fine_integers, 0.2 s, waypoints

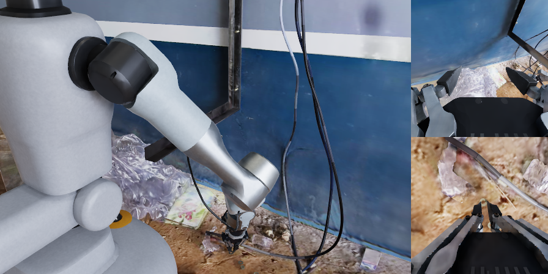R 433 -217 12, 22 21 -95, 72 -70 1, 13. L 424 328 587, 79 -22 -57, -28 -96 -2, 92. Camera -478 -712 955, 75 50 -42, 56 -83 0
43269,-21660,1202,-27605,-11713,-4383,1271,42383,32759,58693,26578,-3913,13911,9220

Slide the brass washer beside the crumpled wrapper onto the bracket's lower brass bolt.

43157,-21680,1191,-27588,-11682,-4423,2398,42383,32759,58693,26578,-3913,13911,9220
